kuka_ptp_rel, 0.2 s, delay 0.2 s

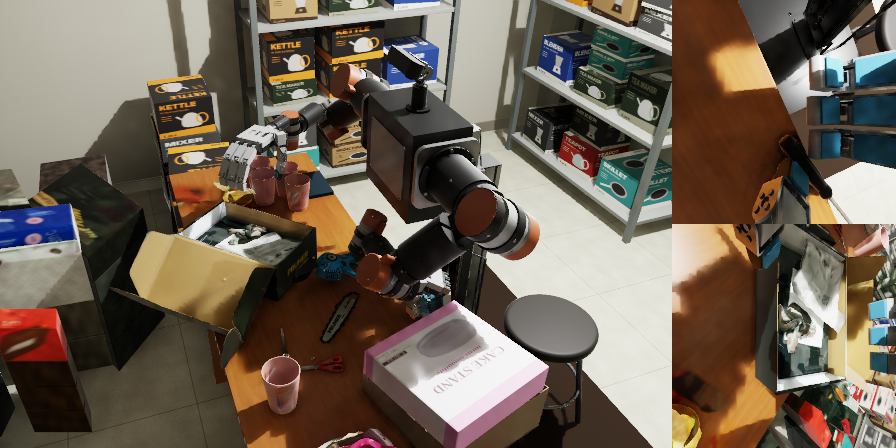R joints 119 -43 43 107 -41 0 -86, 393 -313 251, 5 15 -99, -98 -17 -7, 126, tips -101 -37 149, -153 -186 136, -124 -204 134, -97 -224 130. L joints -127 -110 -1 69 79 116 96, 62 237 -1, 33 -1 -94, -94 -10 -33, 8, tips -98 72 131, -84 90 117, -56 101 110, -30 115 103. Camera 786 1472 1305, -28 -78 -56, -94 34 0

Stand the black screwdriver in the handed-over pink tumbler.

R: GRIP(128.2)
L: PTP_REL {A1 -0.12, A2 0.00, A3 -0.11, A4 0.14, A5 -0.26, A6 0.05, A7 -0.27}
L: GRIP(7.9)
L: SET_thumb({thumb_x 0.1, thumb_y 1.4, thumb_z -1.1})
